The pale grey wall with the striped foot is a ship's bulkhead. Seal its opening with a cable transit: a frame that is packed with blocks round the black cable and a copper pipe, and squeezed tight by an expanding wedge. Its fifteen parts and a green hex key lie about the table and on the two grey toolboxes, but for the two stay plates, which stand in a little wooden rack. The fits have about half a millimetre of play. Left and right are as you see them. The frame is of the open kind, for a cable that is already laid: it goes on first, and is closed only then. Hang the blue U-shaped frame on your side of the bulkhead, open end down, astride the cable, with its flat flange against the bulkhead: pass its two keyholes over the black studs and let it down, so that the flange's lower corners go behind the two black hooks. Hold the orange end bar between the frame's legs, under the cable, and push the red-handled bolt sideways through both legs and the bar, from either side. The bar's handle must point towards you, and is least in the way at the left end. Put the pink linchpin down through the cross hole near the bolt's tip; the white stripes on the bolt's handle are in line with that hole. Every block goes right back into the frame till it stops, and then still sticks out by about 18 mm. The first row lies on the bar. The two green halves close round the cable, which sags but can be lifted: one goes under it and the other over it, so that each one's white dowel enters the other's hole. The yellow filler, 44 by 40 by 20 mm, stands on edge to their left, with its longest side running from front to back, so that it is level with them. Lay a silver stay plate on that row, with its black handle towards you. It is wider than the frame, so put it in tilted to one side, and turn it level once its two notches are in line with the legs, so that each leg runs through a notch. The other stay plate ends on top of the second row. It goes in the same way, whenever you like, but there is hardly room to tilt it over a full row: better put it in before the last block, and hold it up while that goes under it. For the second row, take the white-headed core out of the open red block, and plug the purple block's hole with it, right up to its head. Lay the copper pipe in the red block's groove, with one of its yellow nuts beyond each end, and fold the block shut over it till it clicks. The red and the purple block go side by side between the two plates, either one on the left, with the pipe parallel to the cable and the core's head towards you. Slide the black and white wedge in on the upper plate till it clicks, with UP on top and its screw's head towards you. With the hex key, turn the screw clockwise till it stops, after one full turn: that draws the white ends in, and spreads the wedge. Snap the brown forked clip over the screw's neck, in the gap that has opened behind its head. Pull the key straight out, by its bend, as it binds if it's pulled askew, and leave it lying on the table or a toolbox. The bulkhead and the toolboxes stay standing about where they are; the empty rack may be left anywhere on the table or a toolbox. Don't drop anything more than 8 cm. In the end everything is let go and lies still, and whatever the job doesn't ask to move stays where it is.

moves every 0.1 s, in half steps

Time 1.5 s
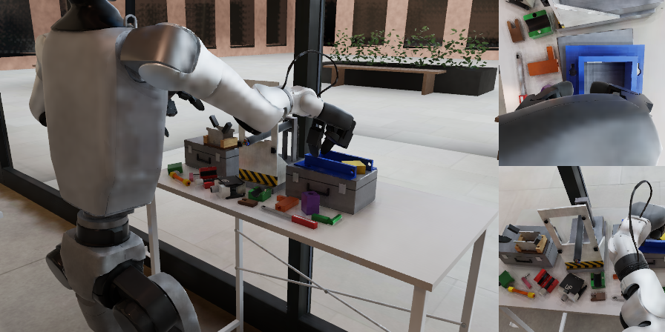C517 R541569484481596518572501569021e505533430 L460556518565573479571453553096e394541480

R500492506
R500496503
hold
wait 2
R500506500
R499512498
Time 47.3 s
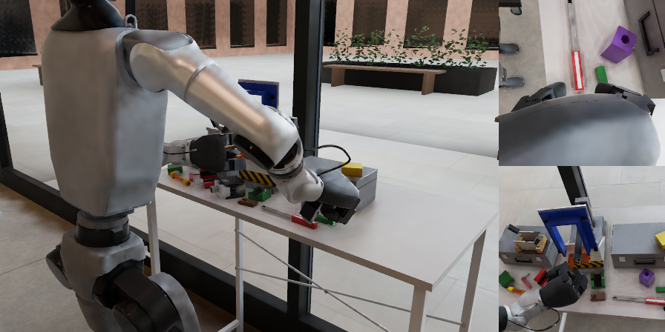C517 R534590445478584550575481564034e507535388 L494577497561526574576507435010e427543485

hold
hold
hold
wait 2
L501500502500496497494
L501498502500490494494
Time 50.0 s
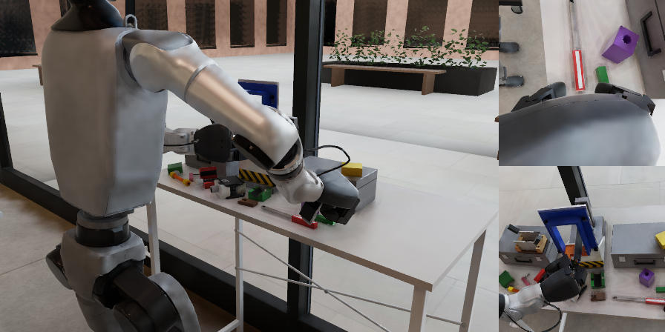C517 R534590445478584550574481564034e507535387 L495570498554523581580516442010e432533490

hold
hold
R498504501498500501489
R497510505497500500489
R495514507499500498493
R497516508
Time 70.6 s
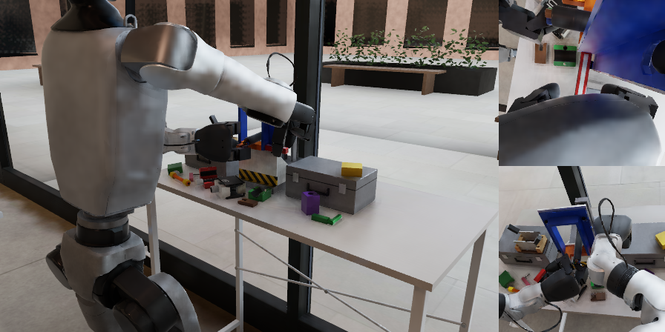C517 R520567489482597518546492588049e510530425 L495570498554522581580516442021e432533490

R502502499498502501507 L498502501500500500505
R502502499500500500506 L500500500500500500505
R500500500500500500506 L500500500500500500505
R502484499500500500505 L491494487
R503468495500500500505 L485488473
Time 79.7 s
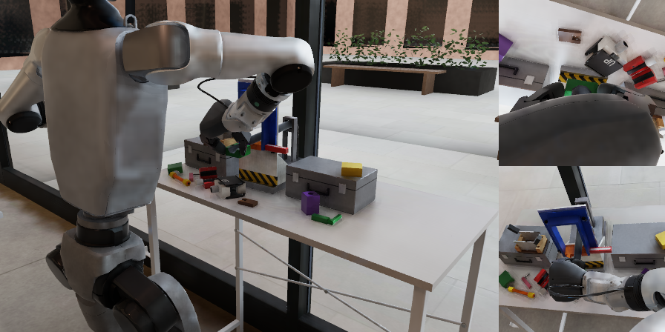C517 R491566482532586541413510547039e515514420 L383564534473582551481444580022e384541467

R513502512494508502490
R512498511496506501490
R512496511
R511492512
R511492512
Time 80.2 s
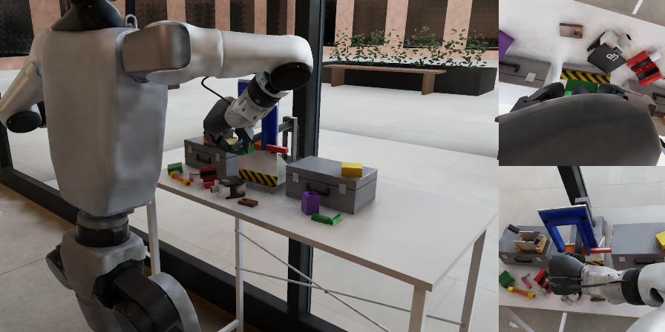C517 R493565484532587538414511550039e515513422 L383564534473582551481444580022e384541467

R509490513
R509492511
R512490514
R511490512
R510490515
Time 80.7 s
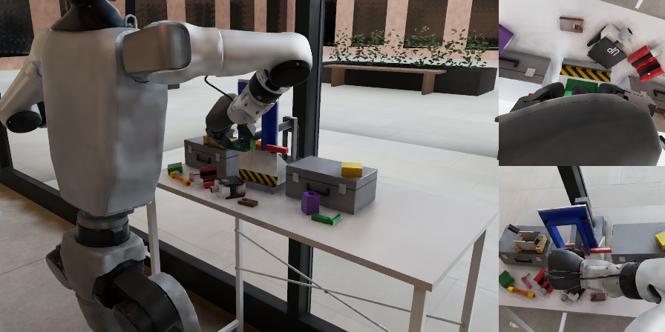C517 R494564486532587538414511549039e515512423 L383564534473582551481444580022e384541467

R510488515
R512488516
R509488513
R509492513
R510494515
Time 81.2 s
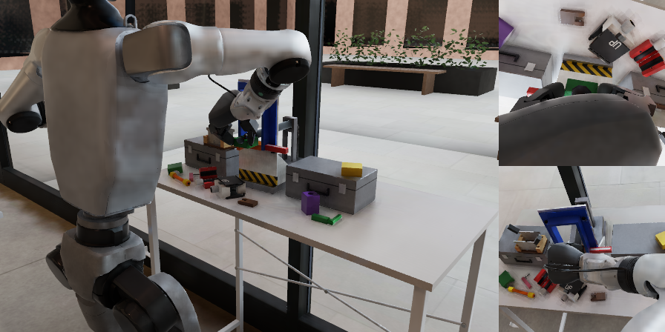C517 R496563488533587537414511550039e514511424 L383564534473582551481444580022e384541467

R513496518
R514496519
R516496518
R516494518
R516494518
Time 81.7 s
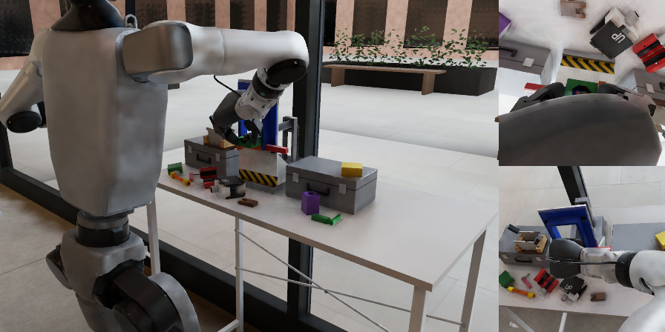C517 R498563491532587537414511549039e514512426 L383564534473582551481444580022e384541467

R512496514
R512496514
R512496514
R514496517
R516496515
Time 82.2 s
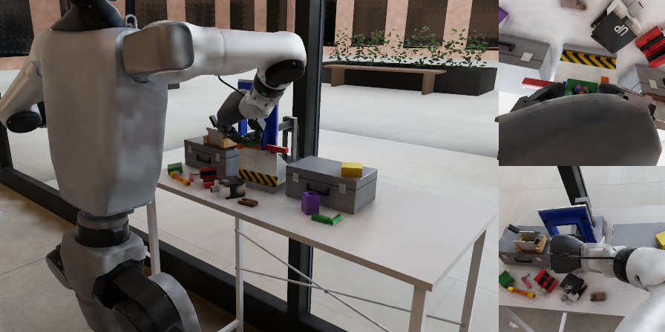C517 R500563494532587538414511549039e513512428 L383564534473582551481444580022e384541467

R512496511
R508496506
R505496503
R505496503
R505496503
R505496503
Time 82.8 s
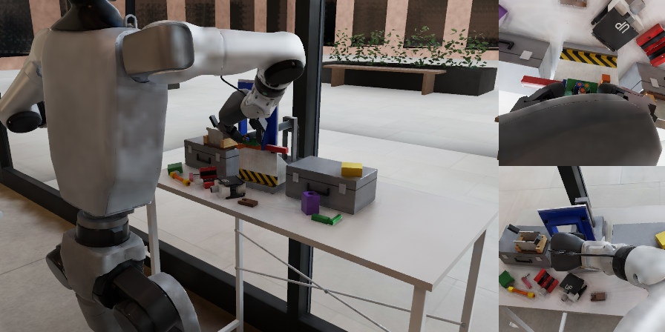C517 R500563494532587538414511549039e512512428 L383564534473582551481444580022e384541467

R505496503
R505496503
R504496502
R504498502
hold
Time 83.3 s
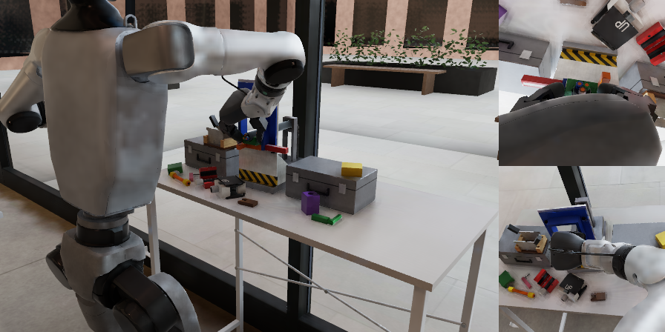C517 R501563495532587538414510550039e512512428 L383564534473582551481444580022e384541467

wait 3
R503500500500502500517
R503500500500502500517
R502500499500502500515
R499500498500500500510
R500500500500500500507
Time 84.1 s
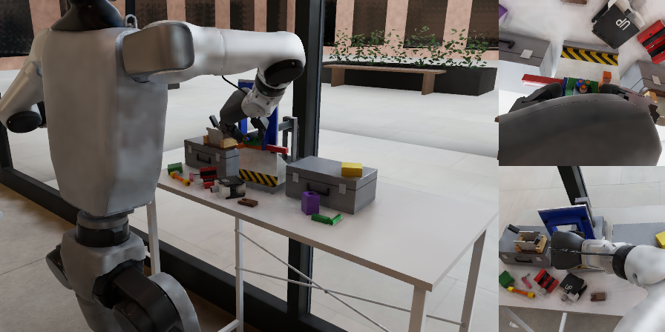C517 R501562495532587537414510550045e512512428 L383564534473582551481444580022e384541467

R499500498500500500506
R499500498500500500506
R499500498500500500506
R489502488500498500505
R480502477500498500505
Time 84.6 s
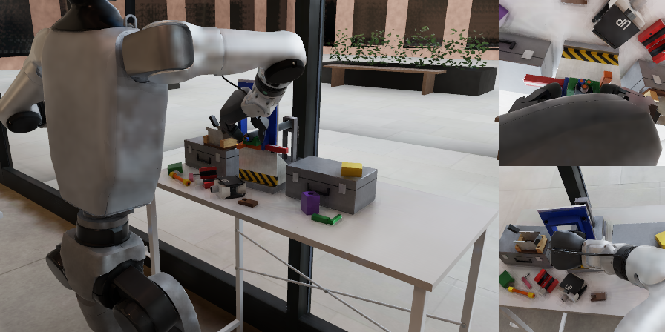C517 R501562495533587537415510551046e513512428 L383564534473582551481444580022e384541467

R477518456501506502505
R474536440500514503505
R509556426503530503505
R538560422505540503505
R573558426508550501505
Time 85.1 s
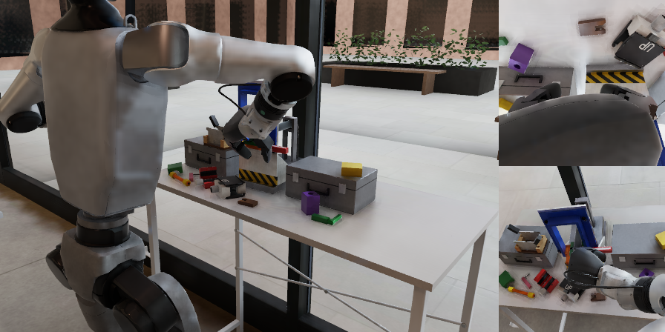C517 R507571480540587531429507570047e516518417 L383564534473582551481444580022e384541467

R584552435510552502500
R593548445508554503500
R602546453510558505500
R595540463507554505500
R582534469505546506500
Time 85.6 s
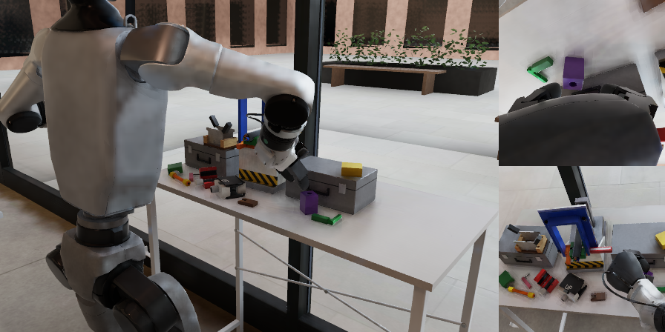C517 R528581469548586517465501594047e515526409 L383564534473582551481444580022e384541467

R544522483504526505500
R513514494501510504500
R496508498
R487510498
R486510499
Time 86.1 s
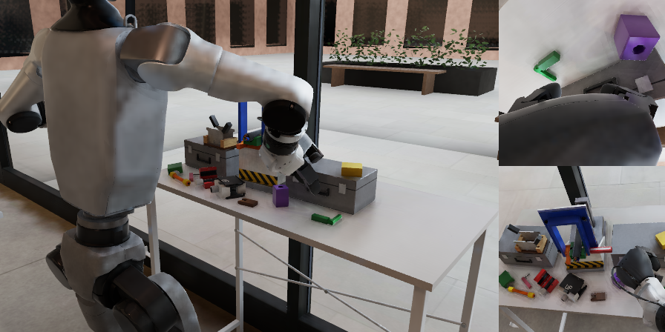C517 R533582467549586514474499597047e514528409 L383564534473582551481444580022e384541467

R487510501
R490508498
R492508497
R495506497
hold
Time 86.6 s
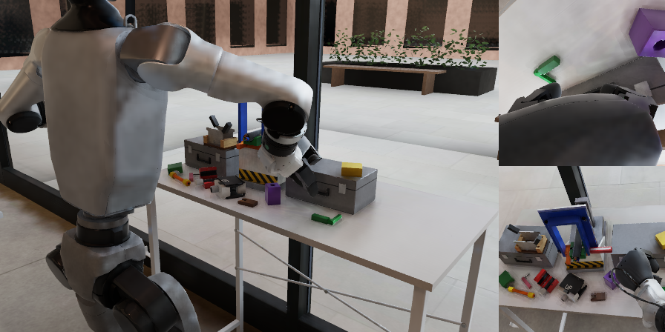C517 R532583467548587513473500596047e514528409 L383564534473582551481444580022e384541467

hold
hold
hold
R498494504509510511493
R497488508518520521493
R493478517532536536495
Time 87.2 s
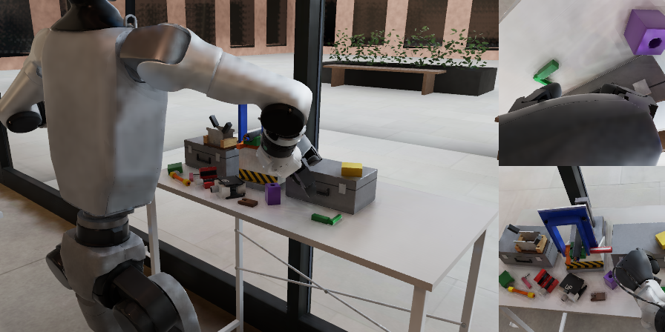C517 R531583467542589515480493598046e514530408 L383564534473582551481444580022e384541467

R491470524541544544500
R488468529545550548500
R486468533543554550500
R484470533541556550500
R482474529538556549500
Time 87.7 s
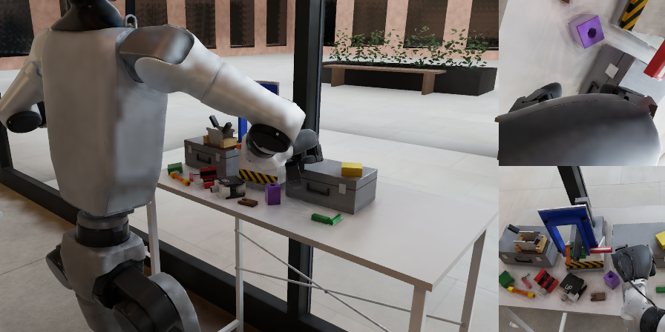C517 R527579473518594531524466591045e510536409 L383564534473582551481444580022e384541467

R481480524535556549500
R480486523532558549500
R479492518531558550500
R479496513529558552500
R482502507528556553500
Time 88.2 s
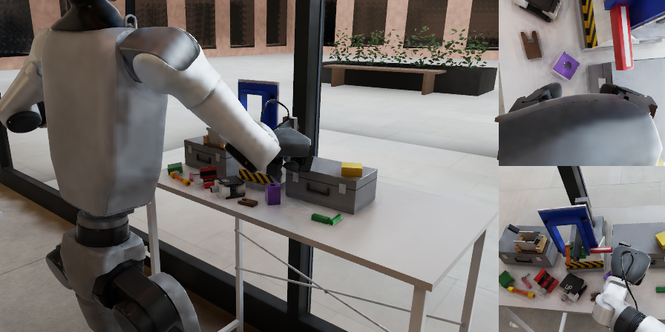C517 R521578477499588548571467562045e501546414 L383564534473582551481444580022e384541467

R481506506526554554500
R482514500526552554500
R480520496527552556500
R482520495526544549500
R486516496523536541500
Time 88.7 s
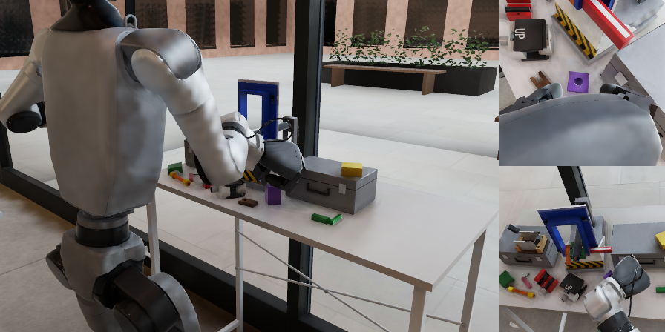C517 R516583476488575565597494525045e490553417 L383564534473582551481444580022e384541467

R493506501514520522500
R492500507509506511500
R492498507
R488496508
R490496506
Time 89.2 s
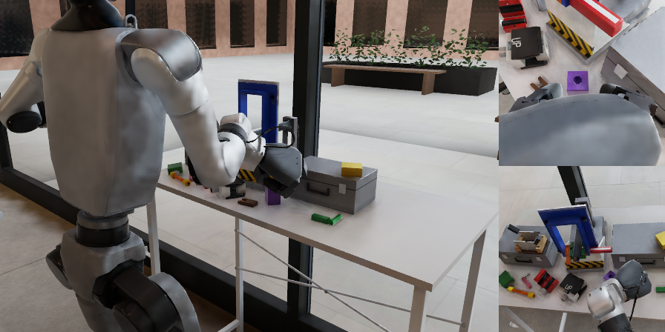C517 R516584476488571570598499518045e487554417 L383564534473582551481444580022e384541467

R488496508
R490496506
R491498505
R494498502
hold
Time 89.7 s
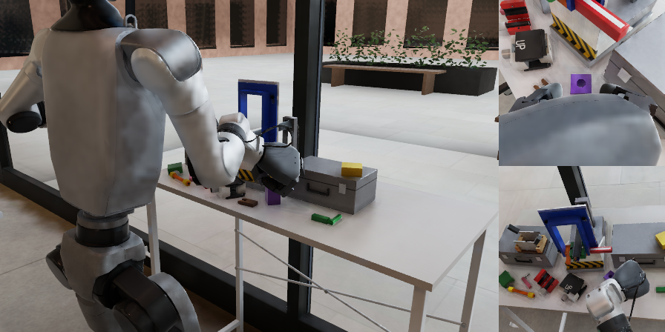C517 R515583477486570570598500520045e487555417 L383564534473582551481444580022e384541467

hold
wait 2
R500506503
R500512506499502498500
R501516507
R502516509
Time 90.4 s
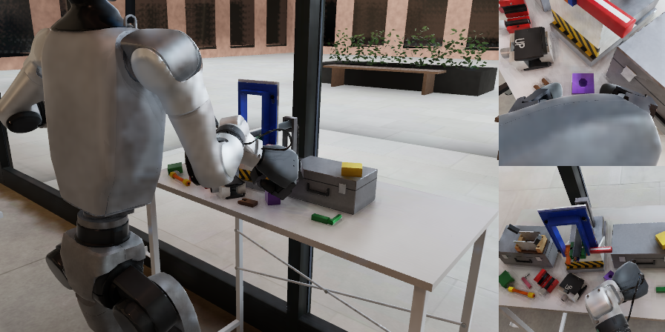C517 R514585477486570570598501519045e486555418 L383564534473582551481444580022e384541467

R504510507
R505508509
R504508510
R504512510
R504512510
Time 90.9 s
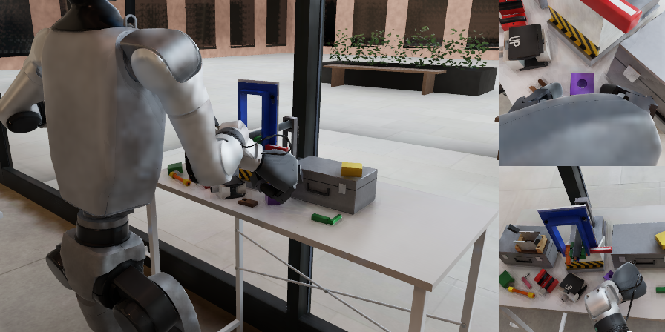C517 R514588479486571570598500519045e486554419 L383564534473582551481444580022e384541467

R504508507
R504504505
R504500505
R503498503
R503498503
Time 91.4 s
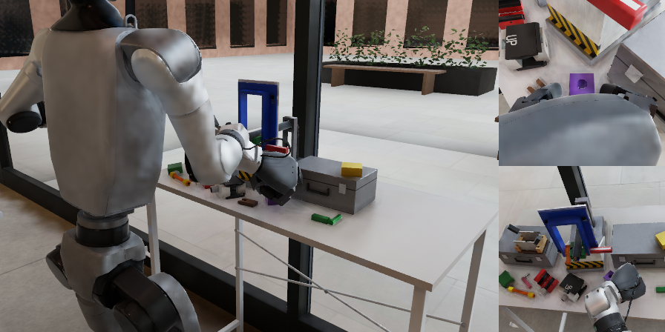C517 R514590479487571570598500519045e486554420 L383564534473582551481444580022e384541467

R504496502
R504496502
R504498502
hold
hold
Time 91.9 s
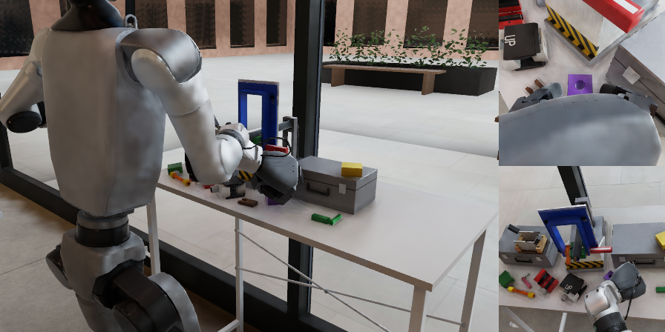C517 R515589480488571570598499519045e486554420 L383564534473582551481444580022e384541467

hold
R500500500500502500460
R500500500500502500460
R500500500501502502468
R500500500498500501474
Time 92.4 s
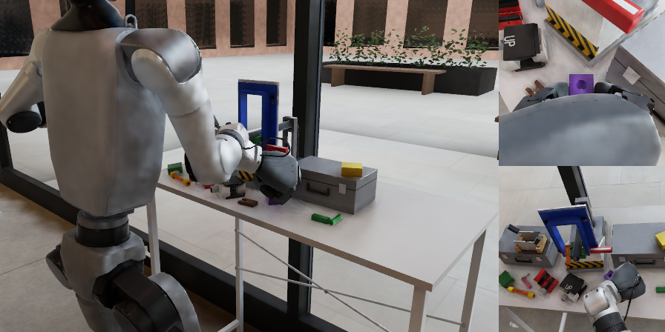C517 R515589480488571570598499518029e485554420 L383564534473582551481444580022e384541467

R500500500498500501474
R500500500498500501474
hold
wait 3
R496484498 L519506494501518507509
R493470495 L539512490500534516509
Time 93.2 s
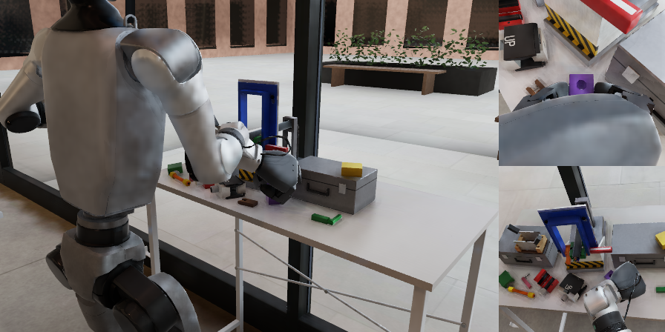C517 R514588480488571569598500518029e487554419 L384564533473581552486443581024e383541466

R494472487503478500490 L568518483504556526508
R496488477502456499490 L586522480505568530507
R495498464500438497490 L594524477505576533506
R478500469503426503490 L597526474503578534505
R474498464501424504490 L595528473503578534505
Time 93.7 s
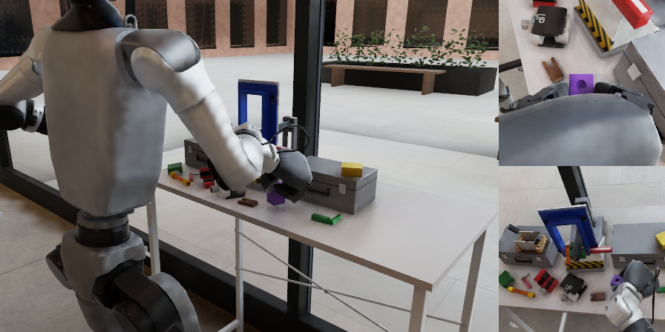C517 R516586472466573559586499551029e497550407 L401569529485574565539444573027e380538463

R470496465502422506490 L593530469502576533500
R470494468502426506490 L589534468501576534500
R474492470501428504490 L589532468501576534500
R484504479500450503490 L589532468502576533500
R495512488502470499490 L586534465502574533500
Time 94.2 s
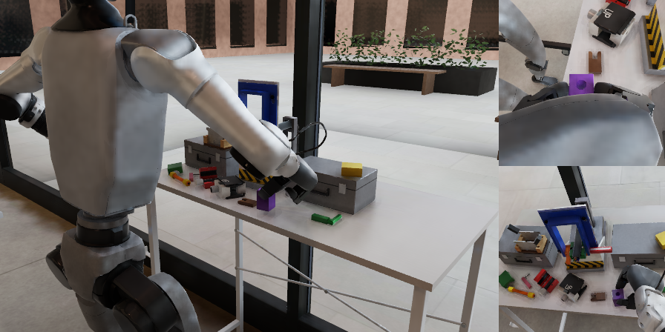C517 R511587465439571535552502586029e505542397 L421574523507571570584458535027e380535469

R500510497503488500490 L585536463502574536500
R507502499 L582536463502576536500
R508496501 L582536463500576537500
R510496502 L579536463500574537500
R510496502 L578536461500574537500
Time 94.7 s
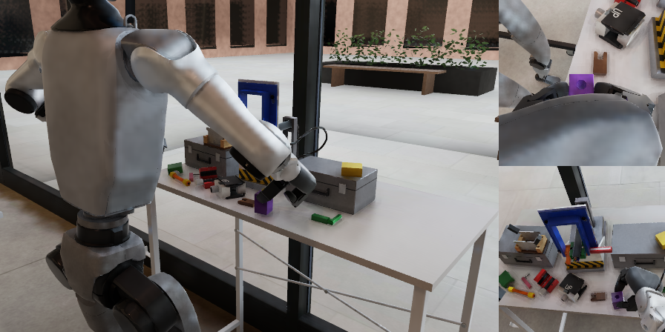C517 R510588465437571533548502588029e505542397 L440579516528572563596481479027e386533478

R511496501 L575538461502572538500
R510496499 L573538462500572540500
R507496499 L573536462500572540500
R504498499 L573536462500572540500
L572536461501572541500
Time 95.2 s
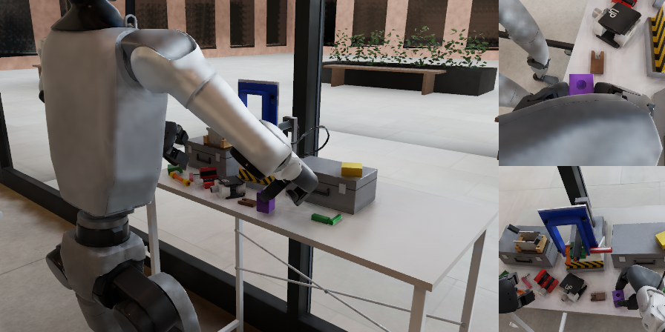C517 R511587465438571534548501588029e505542397 L459584509540579547571506430027e398533488

L560532466502562538500
L549528471502552533500
L524518485500528521500
L509508495498512510500
hold
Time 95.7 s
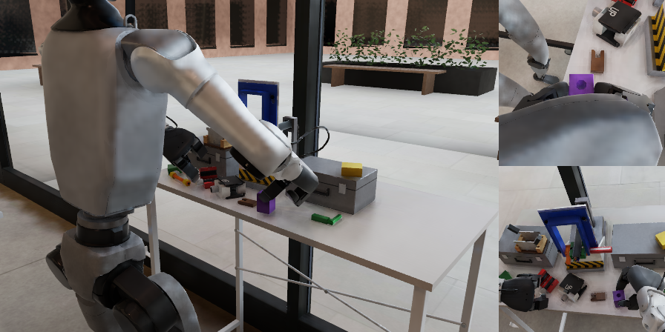C517 R511588465438571534549501587029e505542397 L465589504537585537546518413027e410534492

L510494502
L513492502
L513492502
L510494502
L506496500
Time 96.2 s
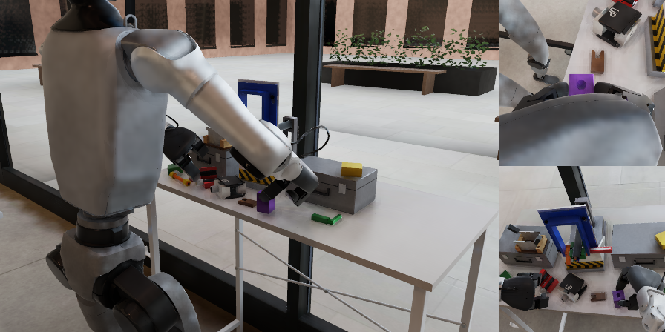C517 R511587465438571534549501587029e505542397 L466589504537585537546518413027e411534492

L503498500
hold
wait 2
R503506500
R504512502
R504516502500500503490
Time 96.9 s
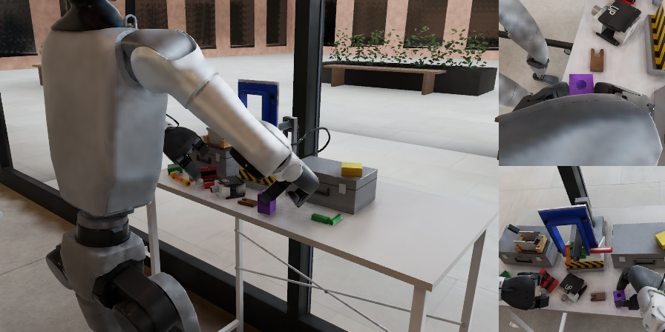C517 R511588465438571534549501587029e505542397 L466589504538585536546517413027e411534492

R501512502
R498506501
R497502503
R497502503
R497502503
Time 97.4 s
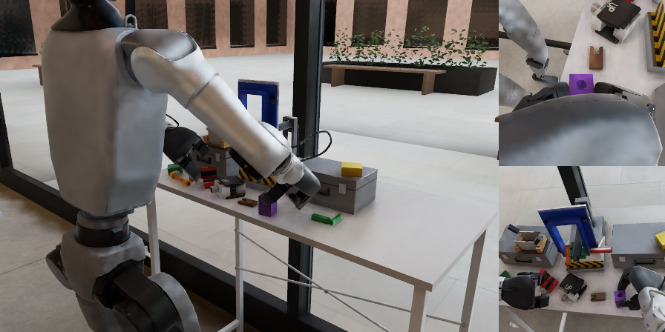C517 R512589465438570534549501587029e505543398 L466589504538585536546517413027e411534492

R496502501
hold
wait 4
R500502500500500500520
R499502498500500500520
R499502498500500500517
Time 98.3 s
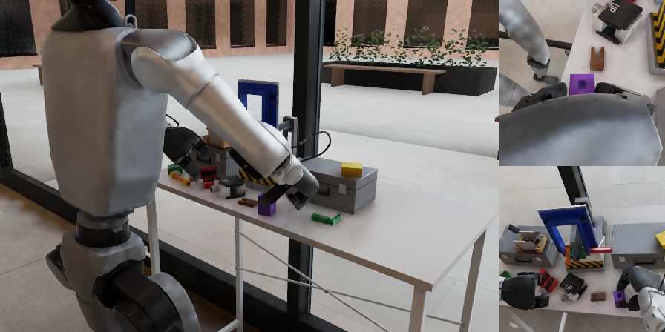C517 R511590465437570534548501588034e505543398 L466589504538585536546517413027e411534492

R501498502500502500511
R501498502500502500508
R501498502500502500507
R500496503502500499506
R501498502502500499506
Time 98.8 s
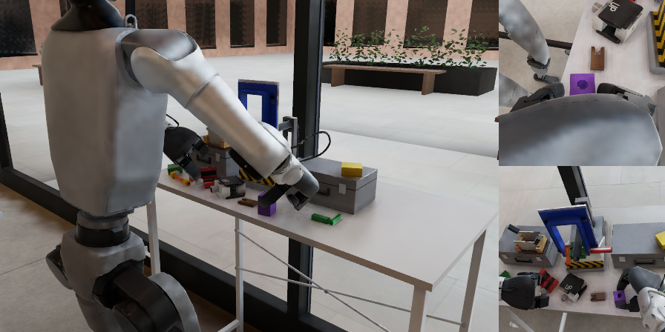C517 R511590465438570534549502587039e505543398 L466589504538585536546517413027e411534492

R501498502502500499506 L503504500
R503498500500500500505 L504510502
R502500499500500500505 L505516503
R502500499500500500505 L502518506
R502500499500500500505 L501514504e515494505
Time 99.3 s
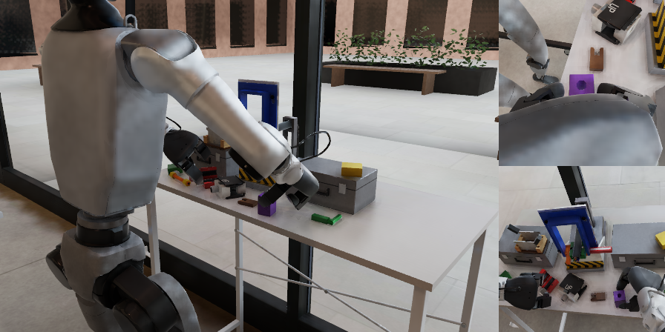C517 R511589465438570534549501587039e505543398 L467591505538585536546516413027e413535492

R502500499500500500505 L500512506e517492507
R502500499500500500505 L498516504
R502502499500500500505 L497522503
R502502499500500500505 L500520506
R502502499498500501505 L501514507
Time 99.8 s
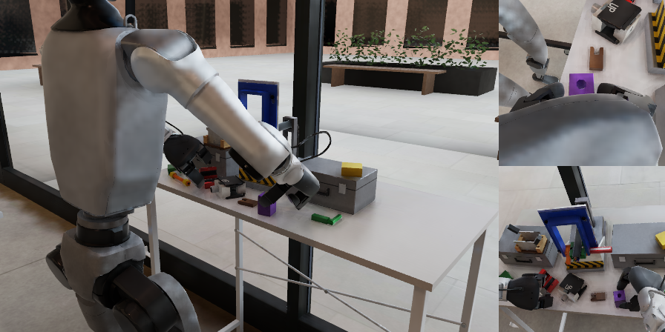C517 R512589465438570534549501587039e505543398 L468594505538585536546516413027e417535492

R500500500500500500505 L500508506
R500500500500500500505 L498504504
R498500501500500500505
R498500501500500500505
R500500500500500500505 L497502500501502502471
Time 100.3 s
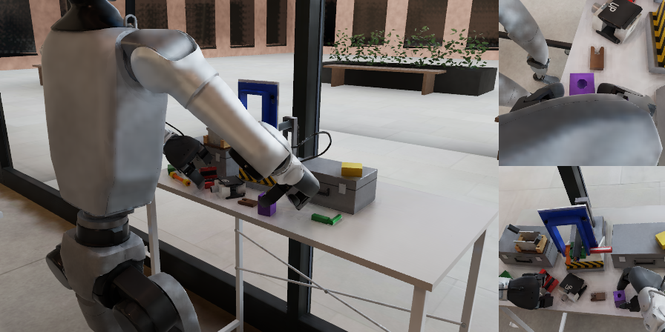C517 R512590465437570534549501587039e505543398 L468594506538585536547516413024e418536492

R498500501500500500505 L497504500501502502471
R498500501500500500505 L497504500501500502481
R498500501500500500505 L498504501500500500490
R498498501500500500505 L498502501500500500490
R498498501500500500505 L497502500500500500490
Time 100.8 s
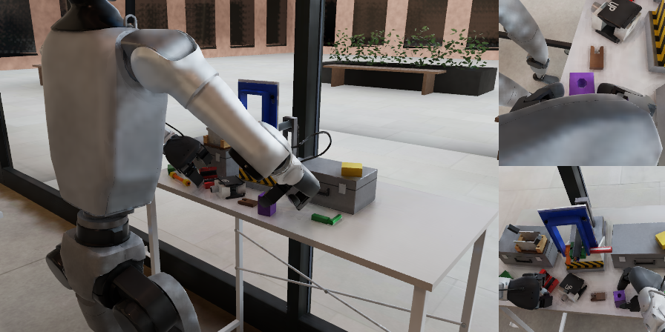C517 R512590465438570534549501587039e505543398 L468595506539585536546516413013e418536491

R498498501500500500505
R500500500500500500505 L497502500
R500500500500500500505
R500500500500500500505
R500500500500500500505
R500500500500500500505
R500500500500500500505
R500500500500500500505
R500500500500500500505
R500500500500500500505
R509486495500500500505
R519472489500500500505
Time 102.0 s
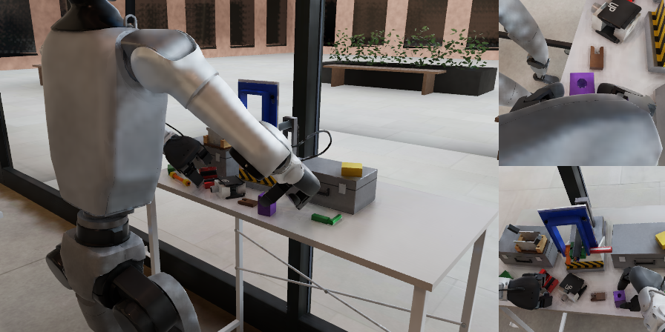C517 R512589464438571534549501587039e506541397 L468595506539585537546517413013e418536492

R535436485504498486505
R545408485509496474505
R549380486514492461505
R549368489516490454505
R549360492516492451505
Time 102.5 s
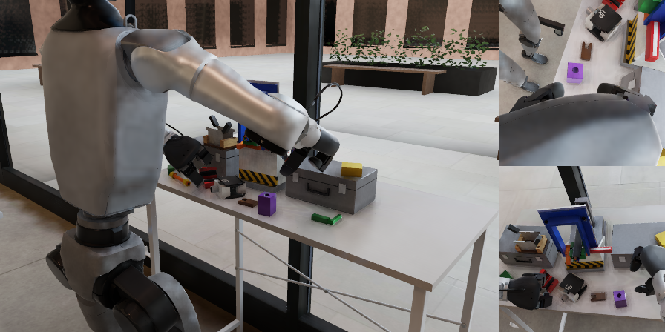C517 R522570461452580536544487589039e510531390 L468595506539585537546517413013e418536491

R549358495518494450505
R550354496516494449505
R550354493518496447505
R549352495518496447505
R547352493518496447505e493448482
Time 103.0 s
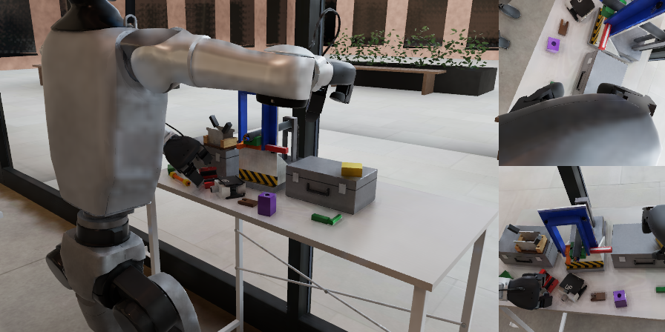C517 R533537459485589544528461588039e511514384 L468595506539585537546517413013e418536491

R547348493516498446505
R550348488517500443505
R555348484518504442505
R552350481518502442505
R547366481516504449505
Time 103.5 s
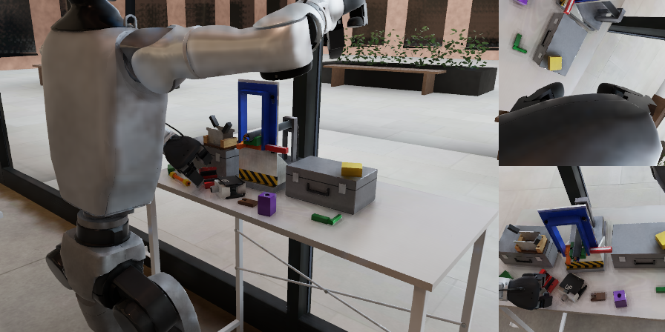C517 R541506458519581555506443582039e510505382 L468595506539585537546517413013e418536491

R543384479514506456505
R531434484507506475505
R522470486504506489505
R515494490500506497505
R512494492502504499505
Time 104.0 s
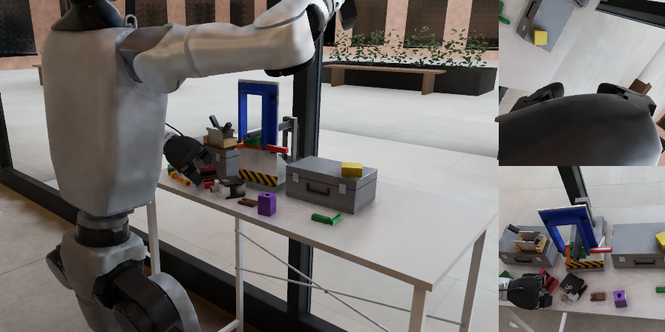C517 R545496456530576558498440580039e510504383 L468595506539585537546517413013e418536491

R510490494503504497505
R512490492502504499505
R509492495502504499505
R505496496502502499505
R502500499500502500505
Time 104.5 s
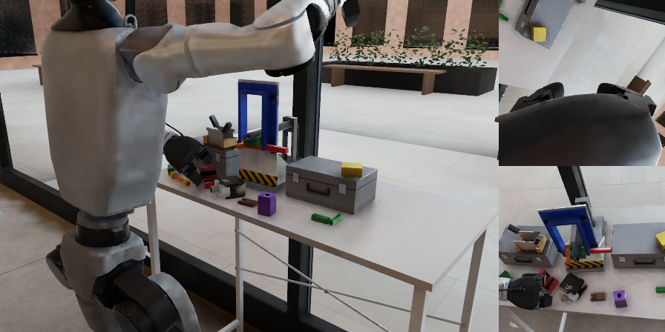C517 R546495455532575558498439579040e510504383 L468595506539585537546517413013e418536491

R502500499500502500505
R498498501500500500505 L500478500
R498502501498498501505 L500456500
R498502501500500500505 L506458498
R500504500500500500505 L519468497499500493490
